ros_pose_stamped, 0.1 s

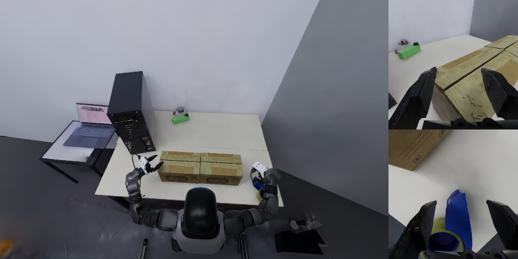R 295 -355 98, 30 19 -94, 69 -72 8, 64. L 323 254 216, 74 -67 -10, -67 -75 3, 59. Camera -127 14 1055, 64 4 -77, 5 -100 -1
right_pose: {position: {x: 0.2955, y: -0.3549, z: 0.0979}, orientation: {x: -0.910, y: -0.376, z: -0.175, w: 0.030}}
right_gripper: {position: 0.0639}
left_pose: {position: {x: 0.3233, y: 0.2542, z: 0.2162}, orientation: {x: 0.698, y: -0.254, z: 0.621, w: 0.251}}
left_gripper: {position: 0.0593}

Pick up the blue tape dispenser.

right_pose: {position: {x: 0.2745, y: -0.3789, z: 0.0816}, orientation: {x: -0.912, y: -0.410, z: -0.003, w: 0.008}}
right_gripper: {position: 0.0642}
left_pose: {position: {x: 0.3217, y: 0.2256, z: 0.2326}, orientation: {x: 0.666, y: -0.284, z: 0.605, w: 0.331}}
left_gripper: {position: 0.0596}
